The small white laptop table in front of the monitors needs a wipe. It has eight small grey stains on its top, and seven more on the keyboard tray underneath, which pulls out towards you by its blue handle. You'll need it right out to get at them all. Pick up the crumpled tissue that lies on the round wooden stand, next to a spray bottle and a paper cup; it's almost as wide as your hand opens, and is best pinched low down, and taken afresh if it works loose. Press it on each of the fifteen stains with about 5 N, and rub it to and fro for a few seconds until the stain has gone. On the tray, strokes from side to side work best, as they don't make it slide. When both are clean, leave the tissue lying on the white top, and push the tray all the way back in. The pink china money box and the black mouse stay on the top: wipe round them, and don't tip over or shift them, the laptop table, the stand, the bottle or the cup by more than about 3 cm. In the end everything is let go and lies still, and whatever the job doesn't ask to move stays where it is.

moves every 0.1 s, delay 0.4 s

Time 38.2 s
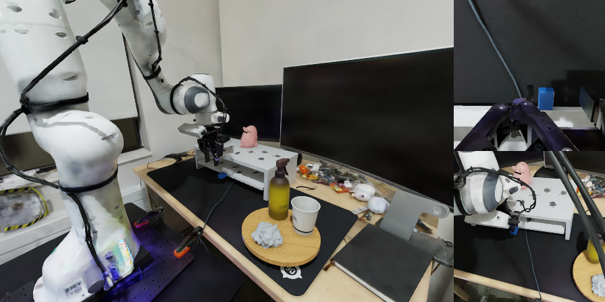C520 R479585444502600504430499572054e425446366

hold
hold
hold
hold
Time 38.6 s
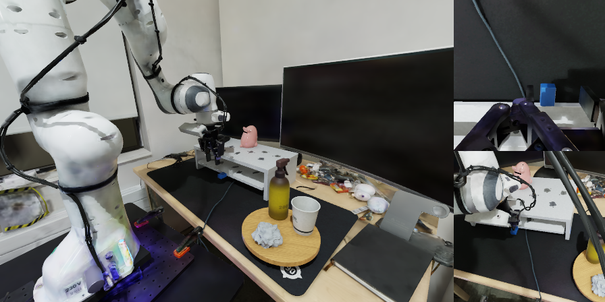C520 R480584445504600504431500572054e425446366

hold
hold
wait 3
R504511503
R508523507
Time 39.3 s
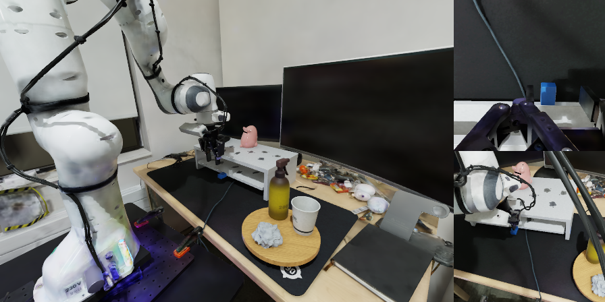C520 R480584445504600503431500572054e426447367

R512536512
R516546517
R518550519501500500494
R519551520501500500494
R517542517501501500495
R515533515
R511520511
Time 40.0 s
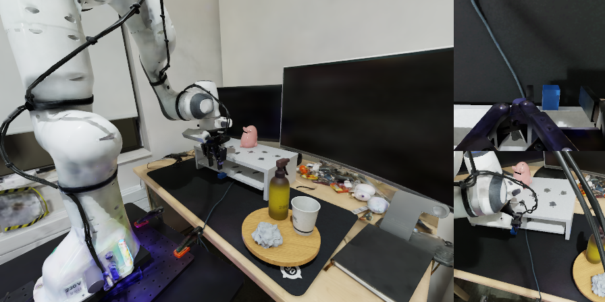C520 R482592447503600502431501572054e431449373

R508509507
R506503504502500498460
R505499502502500498460
R504499501502500498460
